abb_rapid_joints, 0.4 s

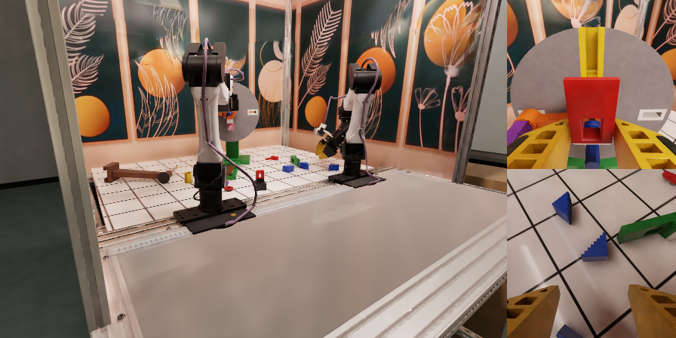R joints -40 70 30 -57 -45 -101, 175 -304 64, 39 59 -71, 83 -55 0, 61. L joints -35 80 46 34 -1 -1, 370 44 294, 82 -57 -1, -57 -82 2, 34. Camera -667 608 328, 80 -54 -26, -55 -83 0
T_ROB_R: MoveAbsJ [-40.1,70.3,29.8,-57.3,-45.1,-101.1], vmax, fine, tool0;
T_ROB_R: g_MoveTo 61.1;
T_ROB_L: MoveAbsJ [-35.4,80.2,46.2,33.7,-0.6,-1.3], vmax, fine, tool0;
T_ROB_L: g_MoveTo 33.9;

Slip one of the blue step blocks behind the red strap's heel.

T_ROB_R: g_MoveTo 62.1;
T_ROB_L: MoveAbsJ [-35.3,83.8,50.2,33.7,-0.6,-1.2], vmax, fine, tool0;
T_ROB_L: g_MoveTo 23.4;
